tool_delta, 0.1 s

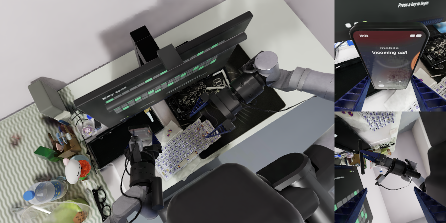R 113 752 133, -72 38 -57, 49 -30 -82, 96. L -97 900 115, -7 53 84, 98 -10 15, 77. Camera 1014, 0 97 23, 100 0 0

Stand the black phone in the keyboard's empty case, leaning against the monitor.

R500497499501500500500 L496488509512500496459
